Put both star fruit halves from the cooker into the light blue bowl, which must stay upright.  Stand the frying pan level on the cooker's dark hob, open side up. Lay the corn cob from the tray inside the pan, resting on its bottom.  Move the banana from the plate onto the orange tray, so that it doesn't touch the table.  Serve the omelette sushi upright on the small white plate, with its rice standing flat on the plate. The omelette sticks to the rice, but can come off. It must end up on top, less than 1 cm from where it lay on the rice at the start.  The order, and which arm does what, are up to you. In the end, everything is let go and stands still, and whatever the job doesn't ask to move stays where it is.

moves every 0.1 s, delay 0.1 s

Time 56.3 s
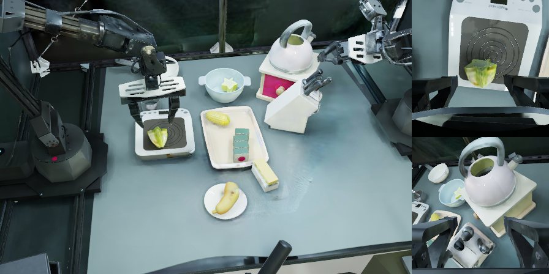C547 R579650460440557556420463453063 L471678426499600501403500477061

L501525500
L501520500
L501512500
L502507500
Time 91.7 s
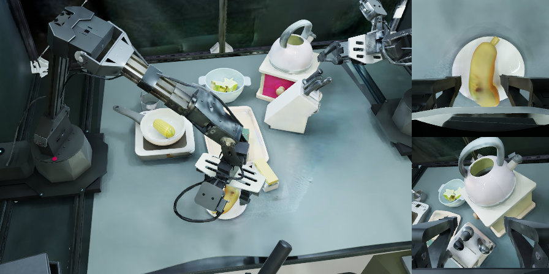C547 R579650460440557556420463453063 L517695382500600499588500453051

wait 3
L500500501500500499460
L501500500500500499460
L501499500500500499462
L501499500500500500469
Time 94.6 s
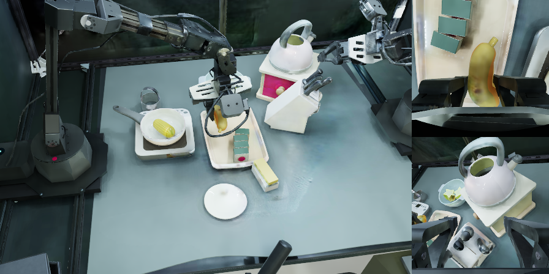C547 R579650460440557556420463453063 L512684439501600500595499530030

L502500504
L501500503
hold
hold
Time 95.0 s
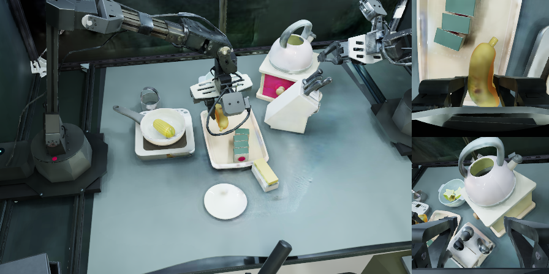C547 R579650460440557556420463453063 L512684440501600500595499531030

hold
L498508499
L496517498
L494524498
L494528498
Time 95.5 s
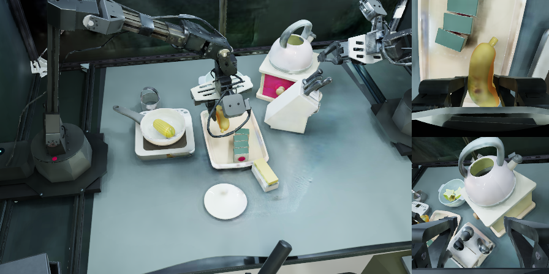C547 R579650460440557556420463453063 L513688440503600500595497531030

L496523498
L496519498
L497513499
L498510499
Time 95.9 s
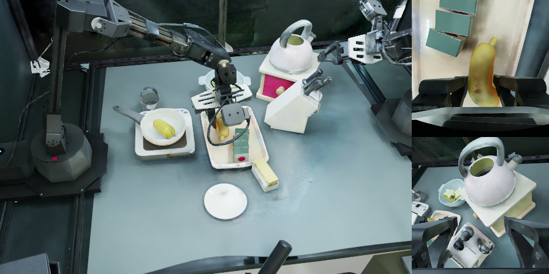C547 R579650460440557556420463453063 L513694440503600500595498531030

L497506499
L497504499
L497502499
L497502499
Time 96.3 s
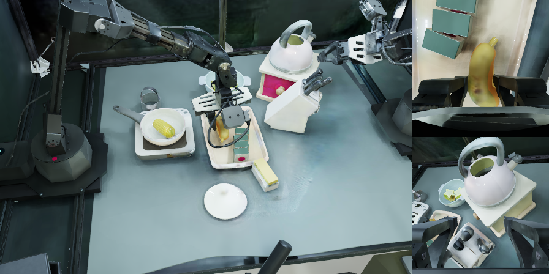C547 R579650460440557556420463453063 L513695440502600500595498531030

L497502499
L497502499
L497502499
L497502499
L498501499
L498501499
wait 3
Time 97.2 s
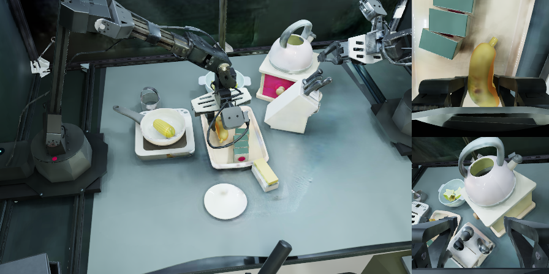C547 R579650460440557556420463453063 L513695440501600500595499531030

hold
L500500499500500500514
L500500500500500500513
L500499500500500500511
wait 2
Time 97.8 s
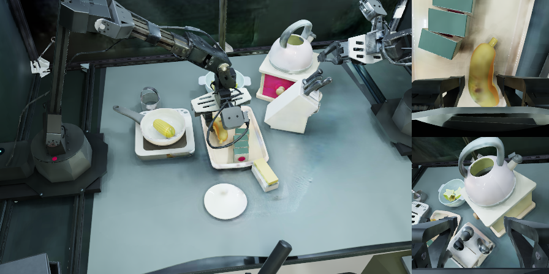C547 R579650460440557556420463453063 L513695440501600500595499531041

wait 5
L502488501
L503477501
L512462489500499499513
L521450476500498498513
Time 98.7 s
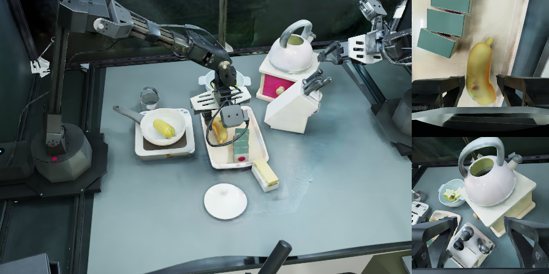C547 R579650460440557556420463453063 L513689439499600499594501533050

L532458456501499498508
L541469442
L545484435500501498500
L545496435
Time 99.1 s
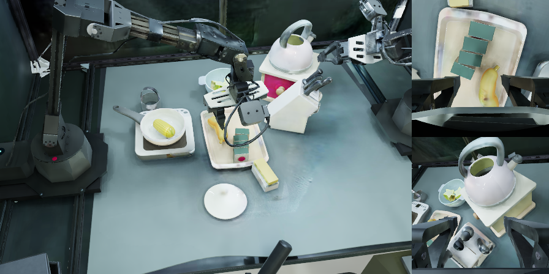C547 R579650460440557556420463453063 L524679423500600500594500535054

L542504441
L539508444500500499500
L530510459
L521511471500499499500
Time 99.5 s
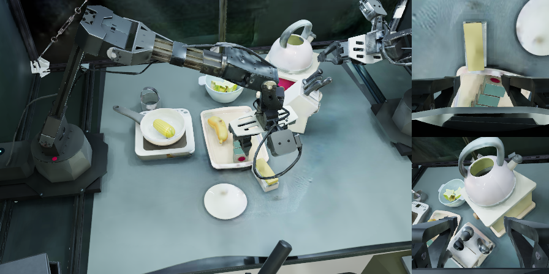C547 R579650460440557556420463453063 L537682404500600500594500535054

L512506486
L508501494
L505497498
L504496498
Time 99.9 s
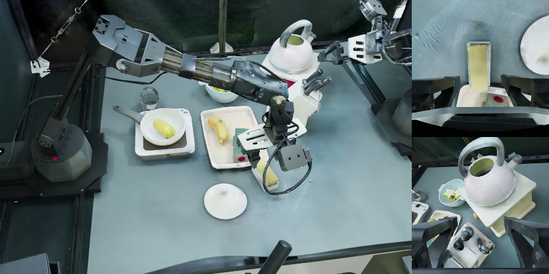C547 R579650460440557556420463453063 L539685401500600500593500536054

L504497499
L504497497
L504497499
L502499499
hold
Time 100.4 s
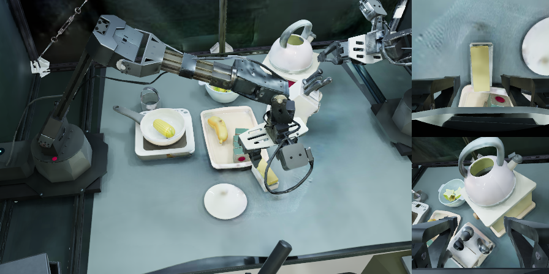C547 R579650460440557556420463453063 L540684401501600500593499536054

hold
hold
L497511499
L495521499
L494528499
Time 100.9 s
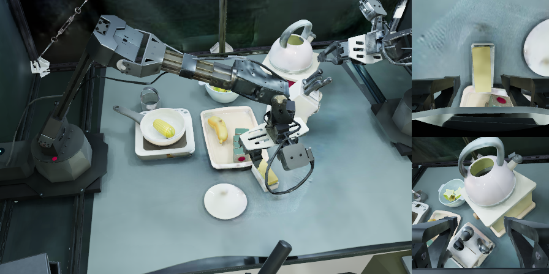C547 R579650460440557556420463453063 L540686401502600500593498537054

L494532499
L496527500
L497522500
L499515500
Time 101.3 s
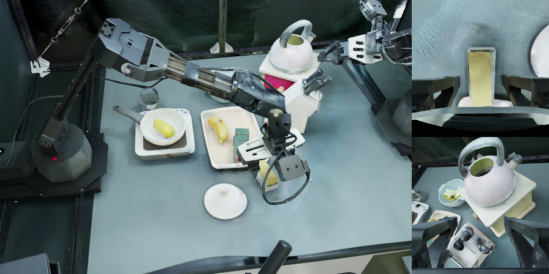C547 R579650460440557556420463453063 L540694400502600499593498536054

L500511500
L499507500
L500503500
L500500500
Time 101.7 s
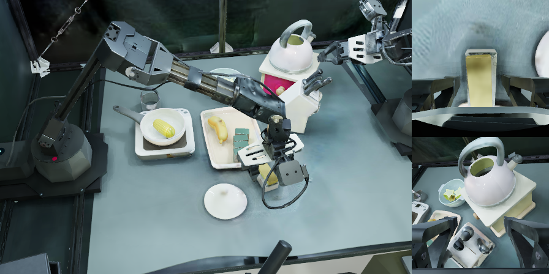C547 R579650460440557556420463453063 L540697400501600500593499536054

hold
hold
L500500500499501500460
L500500500499501500460
L500500500500500500460
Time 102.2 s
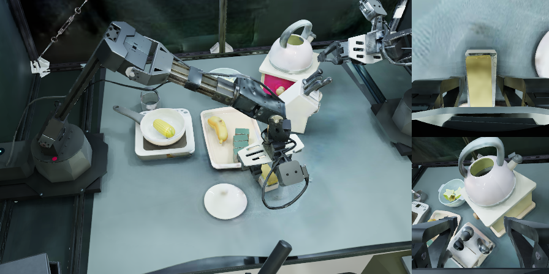C547 R579650460440557556420463453063 L540697400501600499593500536036

L500500501500500500464
L500500501500500500464
L500500501500500500464
L500490500500499500490
L500481500500497500490
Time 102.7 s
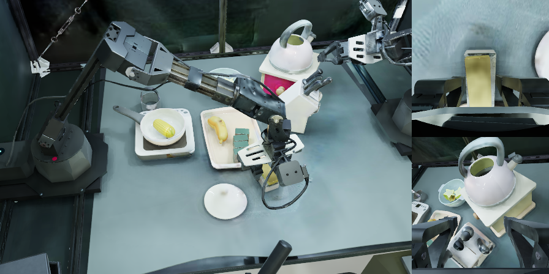C547 R579650460440557556420463453063 L539697400500600499593500537036

L490467493500492500490
L480454485500488499490
L463461473500487498490
L449477463500488499490
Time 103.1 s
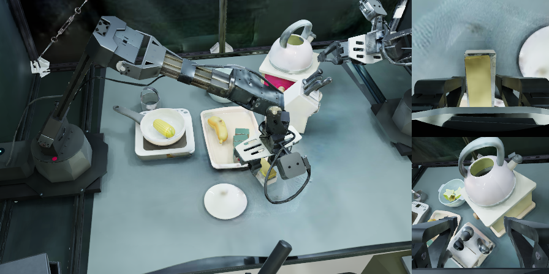C547 R579650460440557556420463453063 L533687396500600499587500549036

L447494463500490499490
L451503466500491500490
L465509479500492500490
L476512487500493500490
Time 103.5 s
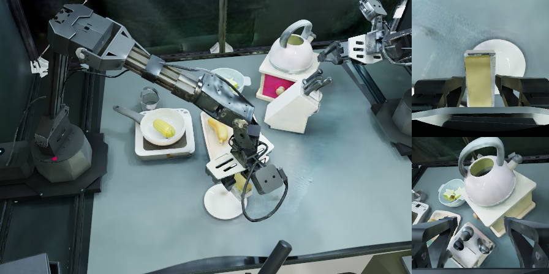C547 R579650460440557556420463453063 L518687384500600499581500558036

L487508495500495500490
L494502498
L496499499
L497498500
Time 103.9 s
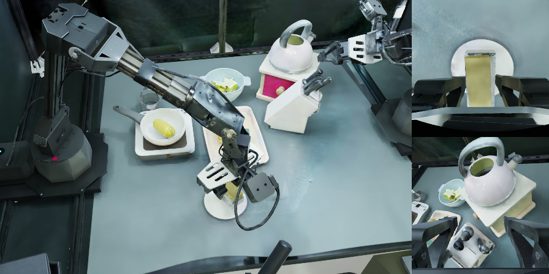C547 R579650460440557556420463453063 L515689383500600499579500562036

L497498500
L497498500
L498499500
hold
